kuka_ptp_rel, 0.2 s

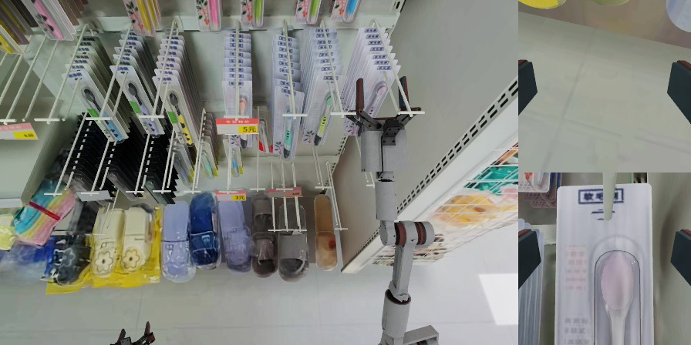R joints 151 -92 -82 -80 -16 21 2, 858 -378 906, 85 -19 49, -22 -98 0, 78. L joints -80 -88 102 -102 14 46 -17, 637 401 136, 74 1 -68, 1 -100 -1, 78. Torso joints 129. Base. Camera 458 -24 1362, 48 -11 -87, -26 -97 -2

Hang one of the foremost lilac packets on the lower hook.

R: PTP_REL {A1 1.95, A2 0.36, A3 0.60, A4 4.71, A5 -0.72, A6 -2.76, A7 0.71}
